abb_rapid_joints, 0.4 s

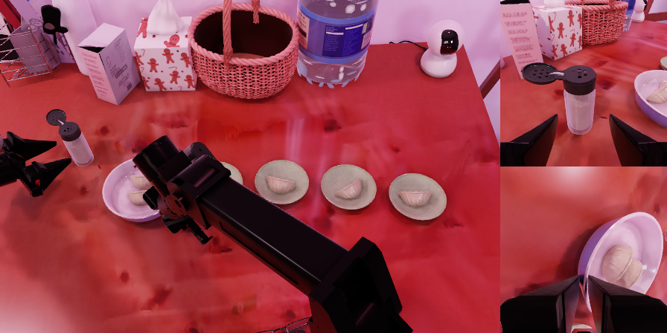R joints 47 158 146 -44 1 88, 425 185 26, 37 41 -83, 53 65 55, 10. L joints 26 133 85 -1 63 45, 519 401 56, 67 -65 -35, -69 -72 1, 57. Camera 8 -18 708, 60 6 -79, 6 -100 -3
T_ROB_R: MoveAbsJ [47.5,157.8,145.5,-44.0,0.7,88.5], vmax, fine, tool0;
T_ROB_R: g_MoveTo 9.7;
T_ROB_L: MoveAbsJ [26.3,132.8,84.8,-0.5,62.6,44.6], vmax, fine, tool0;
T_ROB_L: g_MoveTo 56.9;

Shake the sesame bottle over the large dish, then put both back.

T_ROB_R: MoveAbsJ [47.6,157.7,145.0,-43.8,0.6,88.5], vmax, fine, tool0;
T_ROB_R: g_MoveTo 23.1;
T_ROB_L: g_MoveTo 58.5;
